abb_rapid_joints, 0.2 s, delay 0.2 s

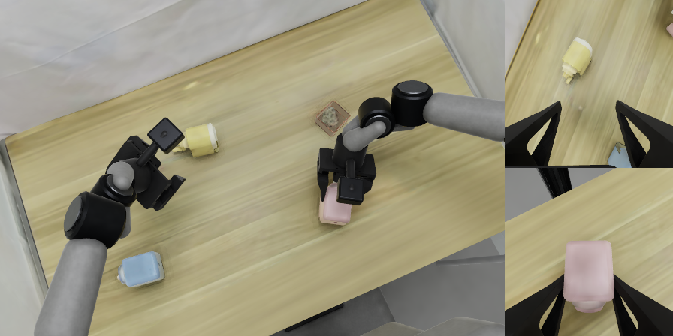R joints -41 52 -65 -100 -3 -29 -79, 276 -84 59, -54 32 -78, 51 86 0, 53. L joints -26 73 -30 -125 26 40 -48, 439 199 140, 18 -46 -87, -93 -37 0, 73. Camera 197 131 945, 22 -9 -97, -39 -92 0
T_ROB_R: MoveAbsJ [-41.3,52.0,-65.0,-100.2,-3.3,-28.6,-78.8], vmax, fine, tool0;
T_ROB_R: g_MoveTo 52.8;
T_ROB_L: MoveAbsJ [-26.4,72.5,-29.7,-124.7,25.8,40.5,-48.4], vmax, fine, tool0;
T_ROB_L: g_MoveTo 72.6;

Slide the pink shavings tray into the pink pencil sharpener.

T_ROB_R: MoveAbsJ [-43.6,60.3,-66.6,-107.2,1.4,-21.9,-72.7], vmax, fine, tool0;
T_ROB_R: g_MoveTo 47.6;
T_ROB_L: MoveAbsJ [-26.2,63.4,-33.6,-126.8,24.0,46.5,-42.2], vmax, fine, tool0;
T_ROB_L: g_MoveTo 73.7;
